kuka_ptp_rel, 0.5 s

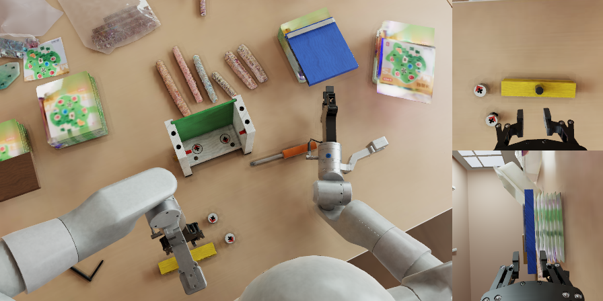R joints -6 22 -26 -80 131 -38 32, 482 -331 72, 93 -36 0, 0 -1 -100, 28. L joints -91 40 119 -113 1 -14 -65, 236 125 99, -26 -4 -96, -12 99 -1, 28. Camera 130 64 1126, 27 -9 -96, -32 -95 0

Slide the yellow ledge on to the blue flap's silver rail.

R: PTP_REL {A1 0.68, A2 -4.31, A3 3.71, A4 2.67, A5 -3.69, A6 -0.30, A7 -0.33}
R: GRIP(29.8)
L: PTP_REL {A1 -0.35, A2 0.11, A3 1.40, A4 -1.64, A5 2.49, A6 -0.77, A7 0.21}
L: GRIP(28.8)
